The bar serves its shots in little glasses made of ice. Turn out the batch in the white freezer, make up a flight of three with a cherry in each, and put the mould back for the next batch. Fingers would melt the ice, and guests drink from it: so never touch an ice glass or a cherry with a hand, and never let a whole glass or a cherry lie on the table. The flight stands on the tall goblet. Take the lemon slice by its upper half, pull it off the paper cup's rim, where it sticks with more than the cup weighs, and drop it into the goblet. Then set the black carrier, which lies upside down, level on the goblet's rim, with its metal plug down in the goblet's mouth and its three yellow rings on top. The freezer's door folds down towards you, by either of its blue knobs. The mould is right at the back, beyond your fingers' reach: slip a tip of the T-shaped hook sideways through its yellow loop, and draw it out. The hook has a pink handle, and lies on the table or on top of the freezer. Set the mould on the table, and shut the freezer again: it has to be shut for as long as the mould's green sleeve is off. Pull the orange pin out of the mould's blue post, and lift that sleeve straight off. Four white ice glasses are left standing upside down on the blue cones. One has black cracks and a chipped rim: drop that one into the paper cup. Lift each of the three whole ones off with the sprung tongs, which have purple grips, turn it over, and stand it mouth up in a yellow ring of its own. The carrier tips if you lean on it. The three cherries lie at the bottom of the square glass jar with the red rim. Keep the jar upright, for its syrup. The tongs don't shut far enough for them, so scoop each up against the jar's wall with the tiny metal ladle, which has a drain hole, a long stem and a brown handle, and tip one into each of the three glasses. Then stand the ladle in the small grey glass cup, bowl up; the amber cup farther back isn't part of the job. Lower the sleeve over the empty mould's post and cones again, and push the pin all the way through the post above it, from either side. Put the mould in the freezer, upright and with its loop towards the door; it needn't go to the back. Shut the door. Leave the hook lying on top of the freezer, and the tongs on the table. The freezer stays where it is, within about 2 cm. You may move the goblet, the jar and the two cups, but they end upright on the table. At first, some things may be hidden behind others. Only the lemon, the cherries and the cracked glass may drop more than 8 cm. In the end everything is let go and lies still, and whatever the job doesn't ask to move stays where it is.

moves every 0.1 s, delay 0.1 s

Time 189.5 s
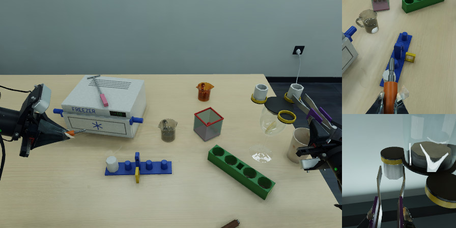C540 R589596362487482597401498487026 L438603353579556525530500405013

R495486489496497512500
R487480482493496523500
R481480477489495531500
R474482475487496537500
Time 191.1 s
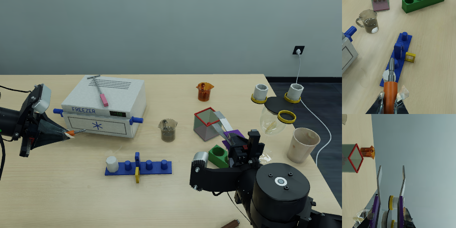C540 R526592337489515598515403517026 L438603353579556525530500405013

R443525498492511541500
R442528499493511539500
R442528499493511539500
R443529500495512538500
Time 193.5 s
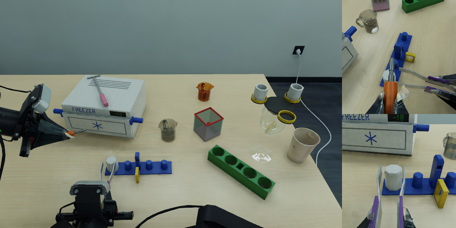C540 R457638337496518598600502504026 L438603353579556525530500405013

R500520500
R500514500
R500512500
R500507500
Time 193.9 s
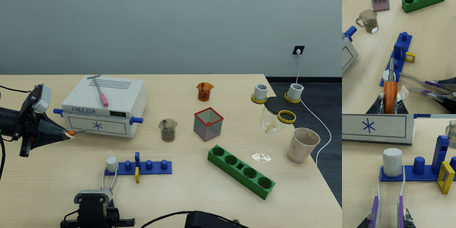C540 R457645337496518598600502503026 L438603353579556525530500405013

R500503500
hold
hold
R500501500500501499514
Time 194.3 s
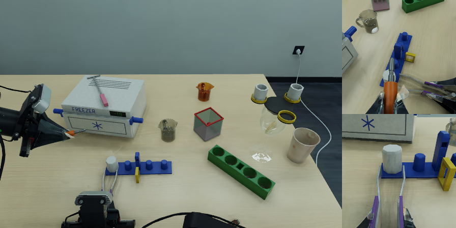C540 R457646337496518598600502504026 L438603353579556525530500405013

hold
R501500500500501499493
R502501500500501499487
R502501500500501499492
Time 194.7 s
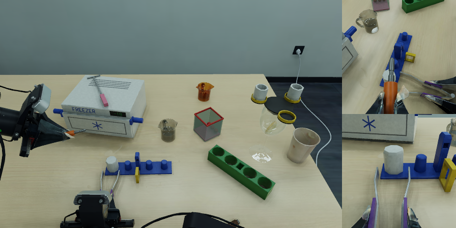C540 R457645338496518598600502503030 L438603353579556525530500405013

R502501500
R502502500
R502502499
R502502500500500499507
R502501500
R502501499
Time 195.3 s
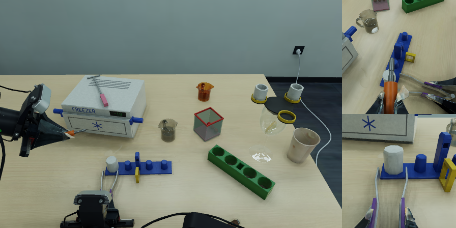C540 R457645338496518598600502503029 L438603353579556525530500405013

R502502499
R502502500
R502502500
R502502499
R502502500
R502502500
R502502500
R502502500
R502502499
R502502500
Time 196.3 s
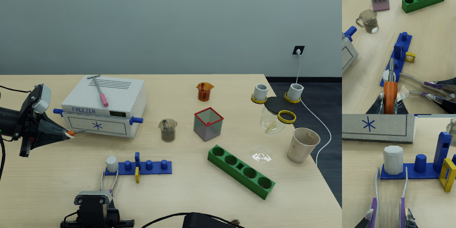C540 R457645338496518598600503503029 L438603353579556525530500405013

R502502500
R501502500
R501502500
R501502499
R501501500
R502502500
R501502499
R501502500
R501502500
R501502499
R501502499
R501501500
R502500501
R502498503500500500500
R502497507
R500496509
R499496512
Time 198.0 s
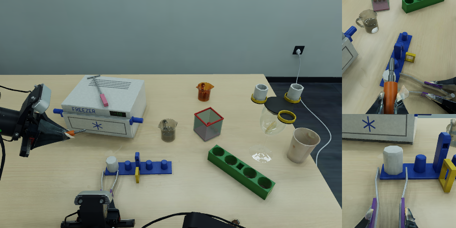C540 R457645339496518598600502504029 L438603353579556525530500405013

R499495513
R498496512
R498497512
R497497510
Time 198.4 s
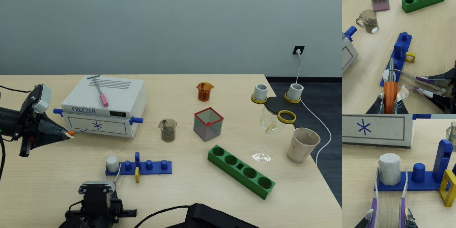C540 R458644344497518598600502503029 L438603353579556525530500405013

R498498510
R498498506
R497498502
R497498500
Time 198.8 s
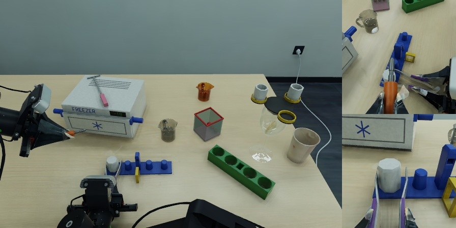C540 R458644347497518598600502503029 L438603353579556525530500405013

R497499499
R498499499
R498499499
R497499499
R497499499
R498499499
R498499499
R498499499
R498499499
R498498499
R498499499
R498499499
R498499499
R498499499
R498499499
R498499499
R498499500
R499499500500500500490
hold
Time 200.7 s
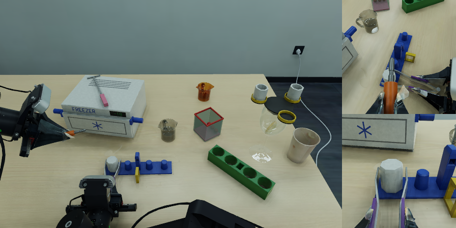C540 R457644347496518598600502503028 L438603353579556525530500405013

R500500500500500500473
R500500500500500500474
R500501500500500500475
R500500500500500500475
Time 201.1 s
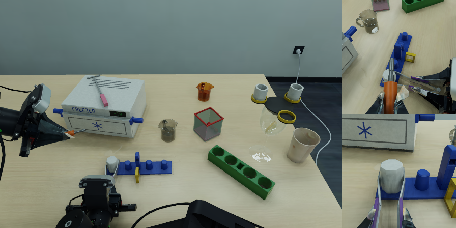C540 R457644347496518598600502503025 L438603353579556525530500405013

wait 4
R500494500
R500486500
R500480500
R500474500
R500467500
R500462500
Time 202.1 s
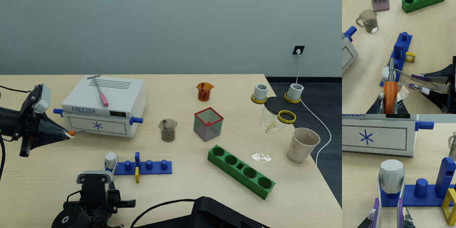C540 R457637347496519598600501504025 L438603353579556525530500405013

R509458500501502508490
R517456500501504516490
R529461501501507527490
R539467502501509535490
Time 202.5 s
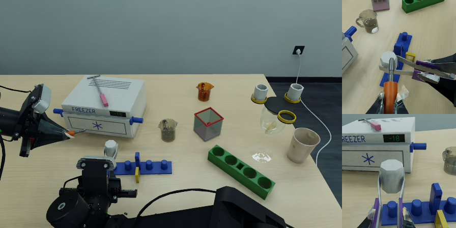C540 R461622346496518598598518501025 L438603353579556525530500405013

R543470502503510539490
R543469502504511542490
R545468502505511542490
R546469502505511542490
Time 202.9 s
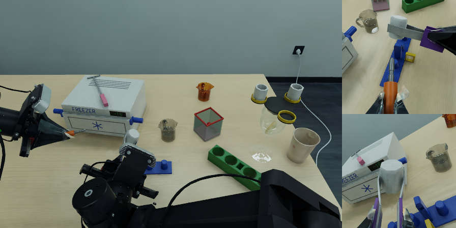C540 R478612347500515599578561491025 L438603353579556525530500405013

R546471501506510542490
R546473501506509542490
R547474501507509542490
R547475501508508541490
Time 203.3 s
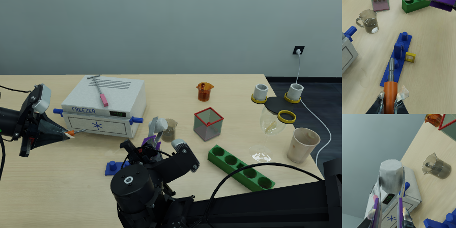C540 R495602348505511599537592488025 L438603353579556525530500405013

R548477501509507541490
R548478501509507541490
R547479501510506541490
R547481500510505540490
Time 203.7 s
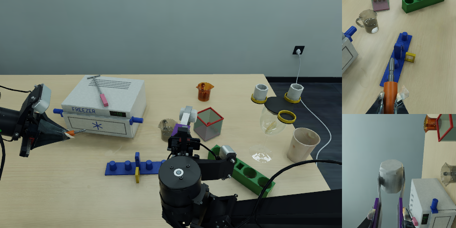C540 R510595348510505599493600495025 L438603353579556525530500405013

R548483500511504540490
R548484501513503540490
R548487501514503539490
R549487501514502539490
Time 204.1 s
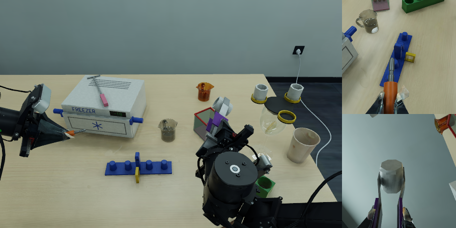C540 R533588348517498598442581512025 L438603353579556525530500405013

R549488500515501539490
R549490501516500539490
R549493501517499538490
R549494501518498538490
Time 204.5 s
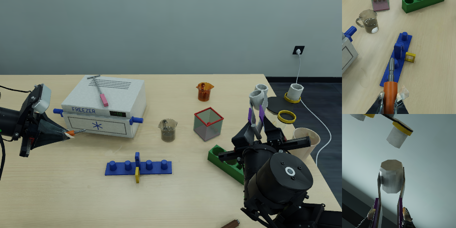C540 R554584349524490596413541526025 L438603353579556525530500405013

R543496500518497534490
R537498500517495531490
R521504500513495521490
R507510501509495512490
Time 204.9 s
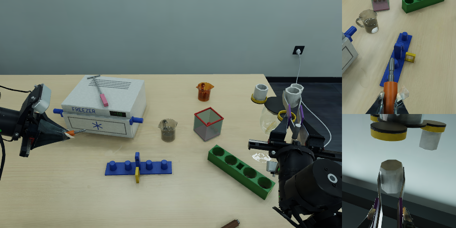C540 R570585349529483594405502530025 L438603353579556525530500405013

R499513501505496505490
R498512500504497503490
R499508500501499501490
R501505500499500500490
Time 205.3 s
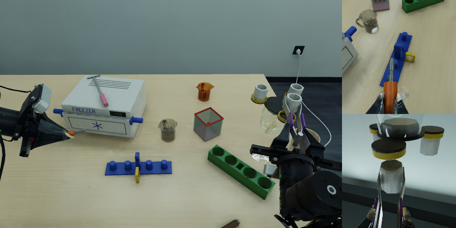C540 R569590349527481594404498527025 L438603353579556525530500405013

R501502500
R501502500
hold
hold
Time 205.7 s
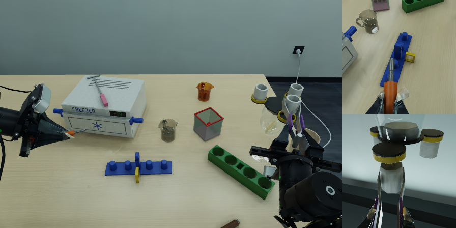C540 R569591350527482594404498528025 L438603353579556525530500405013

R501505500
R502509501
R501509501
R500508500
R499507500
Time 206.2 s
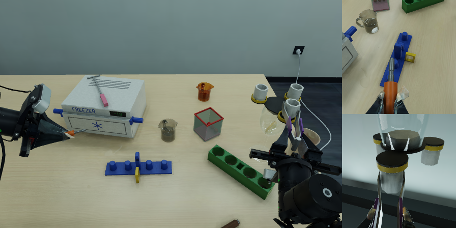C540 R570594350528483594404499528026 L438603353579556525530500405013

R499506500
R500503500
hold
hold
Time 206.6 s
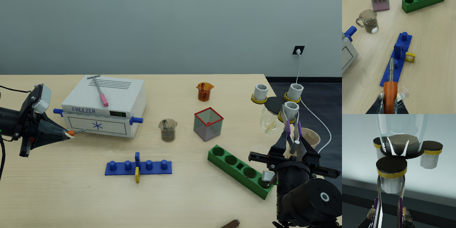C540 R570596350528482594404498528026 L438603353579556525530500405013

hold
R499500500500500500509
hold
hold
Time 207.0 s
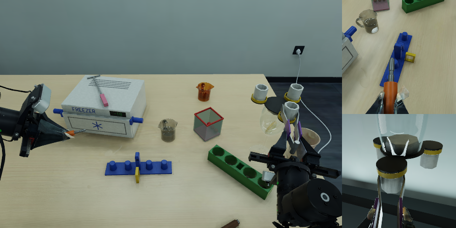C540 R570596350528482594404498528026 L438603353579556525530500405013

hold
hold
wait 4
R499501497
R498502493
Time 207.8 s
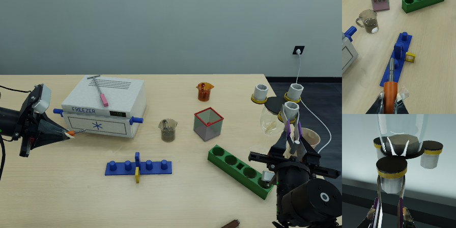C540 R570596350528482594404498528026 L438603353579556525530500405013

R498502490
R498500489
R498498488
R498498488
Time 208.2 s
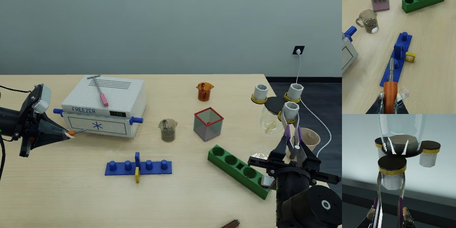C540 R569597346528483594404497528026 L438603353579556525530500405013

R498499489
R498500490
R499499494
R500499497
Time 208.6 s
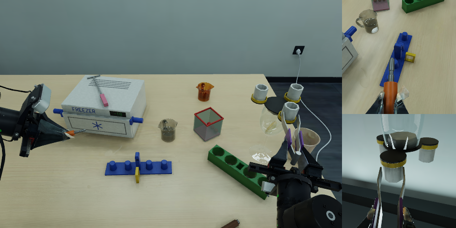C540 R568596342529482594404497529026 L438603353579556525530500405013

hold
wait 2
R497497493498499500500
R495494487496499501500
R490500488491501492500
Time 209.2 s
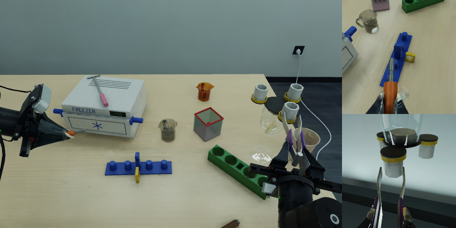C540 R567594340528483594404496528026 L438603353579556525530500405013

R486509491488502482500
R481513496486501471500
R479513499486501466500
R477515503486501463500
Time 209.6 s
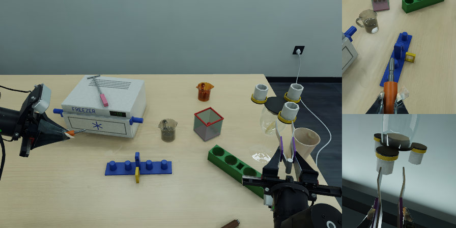C540 R560598337525490596408529527026 L438603353579556525530500405013

R477515505487501462500
R478514508488500462500
R479513509488499462500
R479514510488499461500
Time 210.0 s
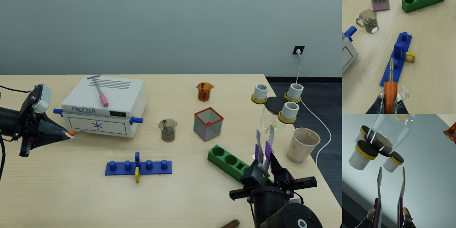C540 R552604340521494598432571519026 L438603353579556525530500405013

R478516511488498460500
R478517512488497460500
R478516513488497460500
R478516514488496460500
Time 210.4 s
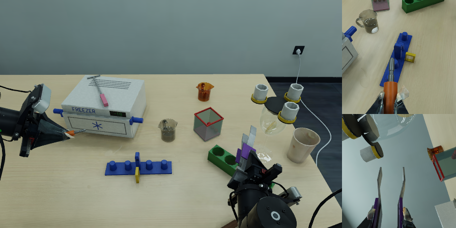C540 R545609343518497598467594509026 L438603353579556525530500405013

R478517514488496460500
R479517515489495460500
R480518515489495460500
R480517515490495459500
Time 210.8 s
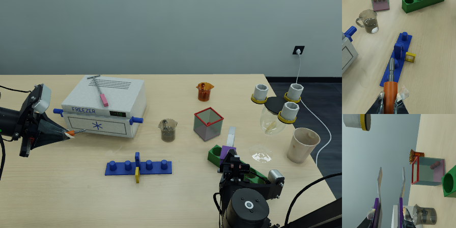C540 R536616349512503599521598495026 L438603353579556525530500405013

R481517516490495459500
R482517516490494459500
R482517516491494460500
R482517516491494460500
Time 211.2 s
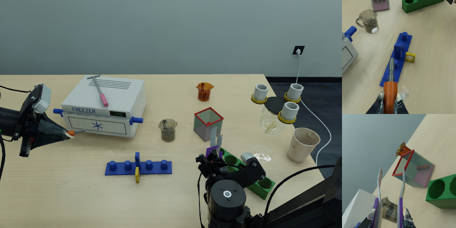C540 R529622355508508599565575489026 L438603353579556525530500405013

R482517516491493460500
R483517516492493459500
R483517517492493459500
R485519516493493462500
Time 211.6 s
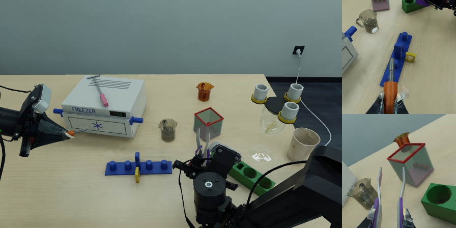C540 R521628361504514599594534491026 L438603353579556525530500405013

R486521514493493466500
R492529508495495478500
R497534504498497489500
R500528502500499496500
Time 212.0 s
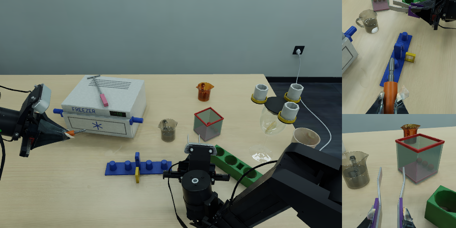C540 R518639364502519598600503497026 L438603353579556525530500405013

R500517501
R499508501
R499508501
R500505501
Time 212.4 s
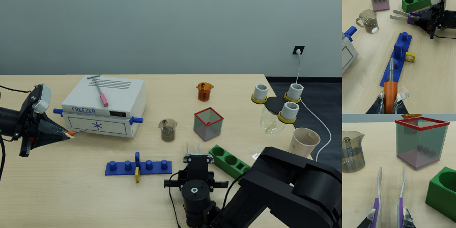C540 R518645364502518598600502497026 L438603353579556525530500405013

hold
hold
hold
R500501501499500500536
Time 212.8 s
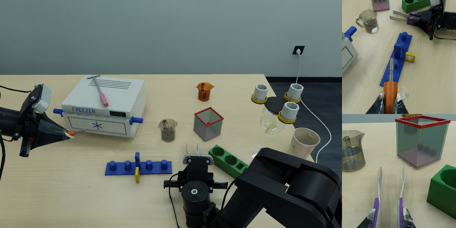C540 R518645365502517598600503497026 L438603353579556525530500405013

R500501500499500500536
R500501500499500500522
R500500500500500500505
hold
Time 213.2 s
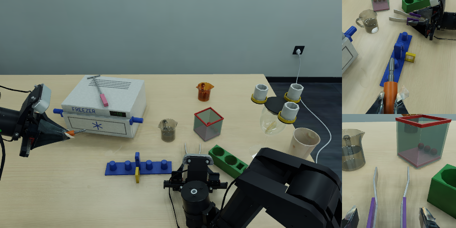C540 R518646365502518598600502497061 L438603353579556525530500405013

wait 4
R500492494
R500485488
R500472485
R500465484
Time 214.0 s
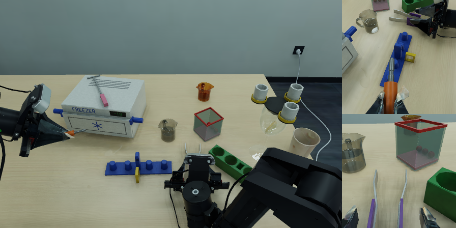C540 R518640361502518598600502498061 L438603353579556525530500405013

R513470483497496498500
R525479482493491497500
R542493482489482495500
R553502481487475493500
